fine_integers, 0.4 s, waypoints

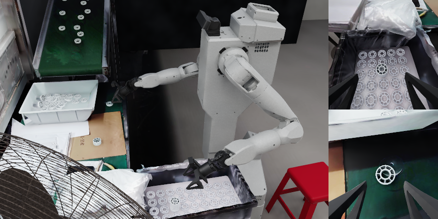R 679 -362 53, 75 -16 -64, -20 -98 1, 66. L 286 509 110, 80 2 -60, 2 -100 0, 85. Camera 492 1589 1279, -7 -82 -56, -100 9 0
67915,-36162,5256,27522,-2741,12840,6601,28645,50898,10972,-28046,-277,-13927,8510

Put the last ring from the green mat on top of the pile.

71168,-36468,1957,27473,-2695,12972,6700,28646,50908,10968,-28042,-275,-13933,8578
